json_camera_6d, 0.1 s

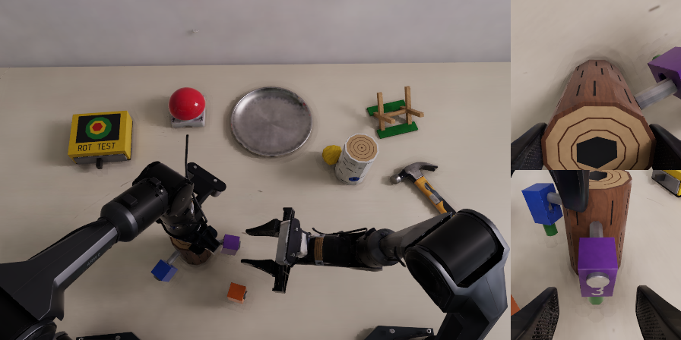R -9 153 807, -92 3 40, 15 -89 42, 54. L -128 121 784, 0 43 90, 78 56 -27, 70. Camera 876, 0 -43 -90
{"right": {"position": [-0.009, 0.153, 0.807], "rotation": [-0.372, -0.449, -0.812, 0.151, -0.893, 0.424], "gripper": 0.054}, "left": {"position": [-0.128, 0.121, 0.784], "rotation": [0.621, -0.708, 0.336, 0.784, 0.559, -0.270], "gripper": 0.070}}

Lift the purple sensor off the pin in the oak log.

{"right": {"position": [-0.015, 0.153, 0.809], "rotation": [-0.371, -0.451, -0.812, 0.151, -0.892, 0.427], "gripper": 0.054}, "left": {"position": [-0.128, 0.122, 0.786], "rotation": [0.623, -0.708, 0.333, 0.782, 0.560, -0.273], "gripper": 0.050}}
